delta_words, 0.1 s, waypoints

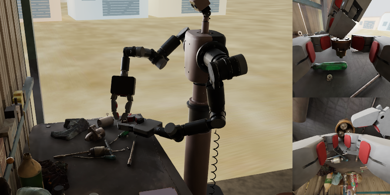R -159 761 1701, -9 91 -39, 97 -1 -23, 22. L -147 778 1721, -77 6 63, 63 -1 77, 26. Base. Camera 856, 0 34 94, 100 0 0

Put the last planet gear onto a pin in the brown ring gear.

R left 1 up 2 tipaway 0 open 9 L left 1 up 4 near 1 tipaway 0 close 24 B500500500
